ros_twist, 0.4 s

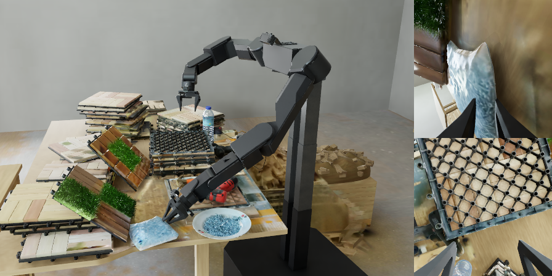R 342 -378 249, 19 37 -91, 88 -47 0, 72. L 641 296 30, 79 8 -61, -61 -7 -79, 21. Camera 984 1687 878, -32 -88 -34, -94 34 0

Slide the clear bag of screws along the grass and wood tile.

right_twist: {linear: {x: 0.000, y: 0.000, z: 0.000}, angular: {x: 0.00, y: 0.00, z: 0.00}}
right_gripper: {position: 0.072}
left_twist: {linear: {x: 0.007, y: -0.004, z: 0.017}, angular: {x: 0.02, y: -0.19, z: -0.01}}
left_gripper: {position: 0.020}
